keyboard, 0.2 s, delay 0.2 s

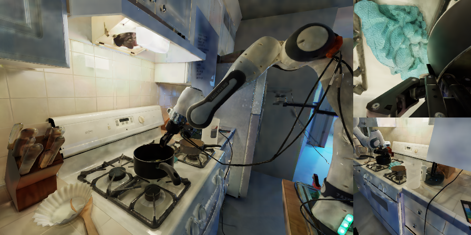R -59 305 682, -42 90 12, -32 -3 -95, 7. Camera 413, 1 20 98, 100 -6 0

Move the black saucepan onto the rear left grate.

> r1 x6
